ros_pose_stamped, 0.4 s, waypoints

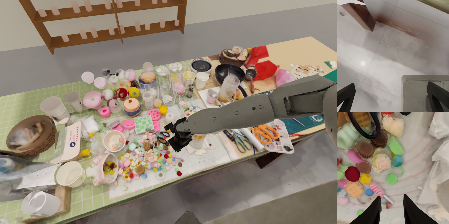R 417 -286 63, 8 -1 -100, -8 -100 0, 28. L 327 330 21, 43 0 -90, 0 -100 0, 89. Base. Head -40 54. Camera 182 5 861, 44 -40 -80, -65 -76 2
right_pose: {position: {x: 0.4171, y: -0.2859, z: 0.0630}, orientation: {x: 0.999, y: -0.038, z: 0.038, w: 0.002}}
right_gripper: {position: 0.0278}
left_pose: {position: {x: 0.3272, y: 0.3297, z: 0.0209}, orientation: {x: 0.976, y: -0.001, z: 0.218, w: 0.000}}
left_gripper: {position: 0.0890}
base: {forward: 0.0000, left: 0.0000, turn_left: 0.000}
head: {pan: -0.696, tilt: 0.935}

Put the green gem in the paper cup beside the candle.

right_pose: {position: {x: 0.4154, y: -0.2856, z: 0.0496}, orientation: {x: 0.999, y: -0.031, z: 0.045, w: 0.001}}
right_gripper: {position: 0.0292}
left_pose: {position: {x: 0.3264, y: 0.3291, z: 0.0208}, orientation: {x: 0.976, y: -0.002, z: 0.218, w: 0.002}}
left_gripper: {position: 0.0889}
base: {forward: -0.0002, left: 0.0000, turn_left: 0.000}
